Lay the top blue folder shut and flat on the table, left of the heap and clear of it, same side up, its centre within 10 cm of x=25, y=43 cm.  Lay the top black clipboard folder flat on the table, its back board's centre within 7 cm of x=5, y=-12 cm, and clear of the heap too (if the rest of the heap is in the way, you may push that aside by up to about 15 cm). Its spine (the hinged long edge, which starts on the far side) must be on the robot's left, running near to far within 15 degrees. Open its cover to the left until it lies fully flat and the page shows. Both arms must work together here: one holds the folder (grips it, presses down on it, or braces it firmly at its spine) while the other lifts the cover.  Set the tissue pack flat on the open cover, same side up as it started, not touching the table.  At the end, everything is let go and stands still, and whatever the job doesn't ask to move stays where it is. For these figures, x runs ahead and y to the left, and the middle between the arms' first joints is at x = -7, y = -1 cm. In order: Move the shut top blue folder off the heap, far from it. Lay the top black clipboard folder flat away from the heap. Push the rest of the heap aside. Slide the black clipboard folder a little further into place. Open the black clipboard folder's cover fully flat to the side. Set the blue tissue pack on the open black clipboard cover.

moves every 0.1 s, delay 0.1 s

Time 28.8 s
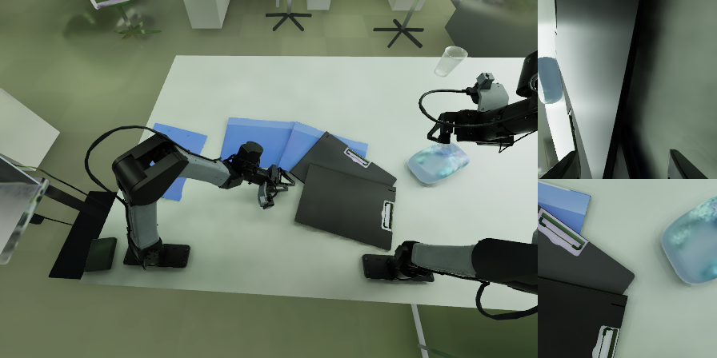C562 R607603335502589545600501493098 L512668329589544487456590502044

L513498487503510492500
L511497487503509492500
L510499488503508493500
L509499488502508493500
L510499488502508493500
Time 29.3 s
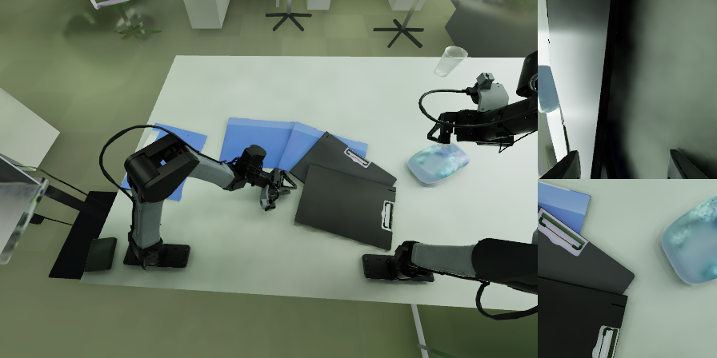C562 R607603335502589545600501493098 L514671329589542486458591504044

L508500488502508494500
L506500487501507495500
L504500486500507496500
L503500486500507497500
L503500486500507497500
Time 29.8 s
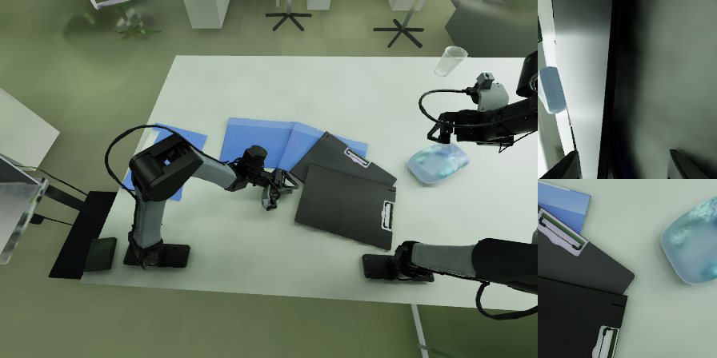C562 R607603335502589545600501493098 L516671329590540486460592506044

L503500486500507497500
L502500488500506498500
L501500491499504498500
L500500495
hold
